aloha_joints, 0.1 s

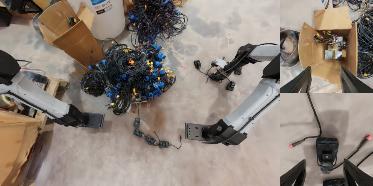R joints -25 148 96 -41 0 -74, 395 -504 52, -3 2 -100, 76 -65 -4, 62. L joints 25 116 133 -80 18 65, 435 472 466, 52 -10 -85, -61 -74 -29, 50. Camera 49 -2 738, 23 7 -97, 10 -99 -4
[0.440, 2.018, 2.322, -1.404, 0.321, 1.131, 0.51, -0.430, 2.577, 1.680, -0.714, 0.001, -1.296, 0.63]

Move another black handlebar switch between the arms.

[0.440, 2.018, 2.322, -1.404, 0.321, 1.131, 0.51, -0.424, 2.603, 1.663, -0.649, 0.001, -1.275, 0.63]
